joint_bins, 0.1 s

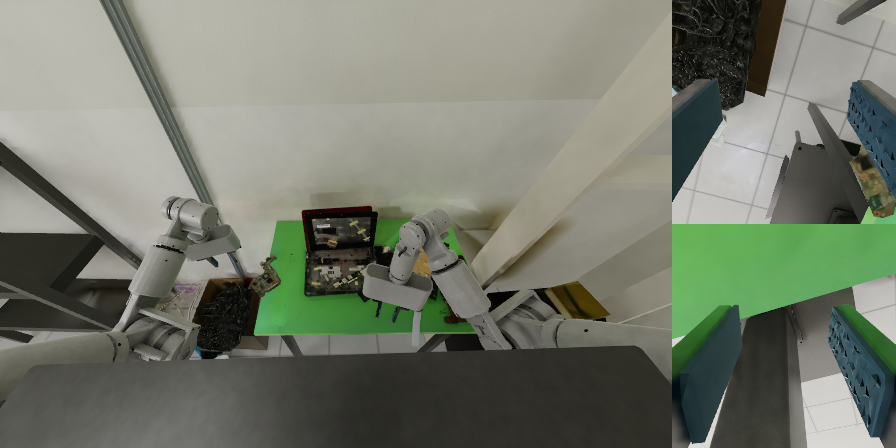R joints -64 95 63 -91 17 123 54, 304 -145 84, -16 5 -99, -32 -95 0, 39. L joints -116 -94 108 -89 1 107 -34, 506 387 89, 17 4 -99, 27 -96 1, 58. Torso joints 266. Base. Camera 60 0 772, 66 -1 -75, -3 -100 -1

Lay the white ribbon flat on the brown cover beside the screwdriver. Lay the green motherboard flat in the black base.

128 128 128 128 128 128 128 108 128 128 128 128 128 128 128 158 128 129 124 128
